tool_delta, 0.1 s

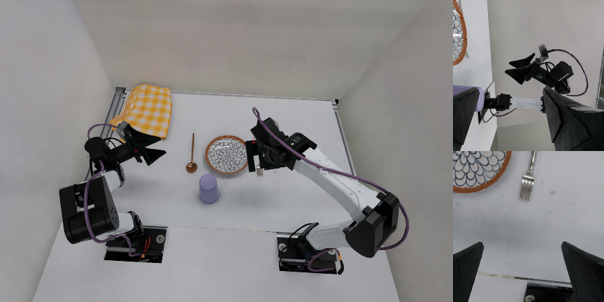R 153 729 409, -3 85 52, 99 -5 15, 93. L -222 695 458, 84 0 55, 0 -100 1, 79. Camera 914, 2 85 53, 100 -2 0

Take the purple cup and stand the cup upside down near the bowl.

R499527505508503495499 L500500500500500500501
